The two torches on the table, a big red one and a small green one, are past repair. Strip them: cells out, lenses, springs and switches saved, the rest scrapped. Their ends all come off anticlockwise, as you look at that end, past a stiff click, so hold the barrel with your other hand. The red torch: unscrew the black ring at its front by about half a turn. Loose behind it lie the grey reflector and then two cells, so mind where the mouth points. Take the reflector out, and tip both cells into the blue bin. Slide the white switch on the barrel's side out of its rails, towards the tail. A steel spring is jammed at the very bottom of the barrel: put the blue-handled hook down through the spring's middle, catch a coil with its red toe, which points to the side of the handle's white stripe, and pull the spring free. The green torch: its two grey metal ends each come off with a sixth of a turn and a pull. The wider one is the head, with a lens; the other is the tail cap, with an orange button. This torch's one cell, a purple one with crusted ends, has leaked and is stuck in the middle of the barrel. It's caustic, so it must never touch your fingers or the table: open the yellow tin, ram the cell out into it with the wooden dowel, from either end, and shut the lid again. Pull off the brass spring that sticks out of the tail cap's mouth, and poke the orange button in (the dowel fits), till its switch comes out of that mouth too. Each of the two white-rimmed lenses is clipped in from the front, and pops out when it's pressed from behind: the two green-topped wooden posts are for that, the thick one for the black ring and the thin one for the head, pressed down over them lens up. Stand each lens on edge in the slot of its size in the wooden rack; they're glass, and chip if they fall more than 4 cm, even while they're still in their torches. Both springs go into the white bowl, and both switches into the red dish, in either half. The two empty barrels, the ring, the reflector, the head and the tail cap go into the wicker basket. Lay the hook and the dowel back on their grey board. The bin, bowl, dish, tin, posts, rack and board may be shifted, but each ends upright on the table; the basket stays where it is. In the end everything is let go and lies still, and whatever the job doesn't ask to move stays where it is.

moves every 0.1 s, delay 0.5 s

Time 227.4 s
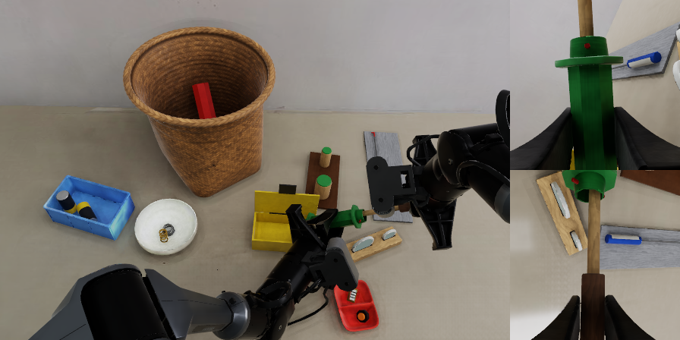C551 R563640347509593536496464593015 L538657356559512580543579456026

L498503500
L499503500
L499503500
L499503500
L499503500
L499503500
L499502500
L499502500
L499502500
R494503501 L497504500
R487508503 L495505500
R481512504 L493506501
R478515505 L493505500
R477515506 L495503500
R476516505 L497501499
R478516504 L502498497502503498490
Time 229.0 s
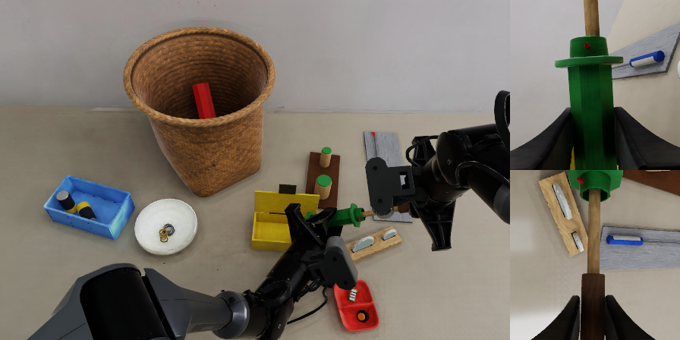C551 R563640347509593535496465594015 L538656356559511580543579457026

R479516504 L504497497502503498490
R482514504 L506495497502502498490
R485512504 L506495497
R491508504 L505497497
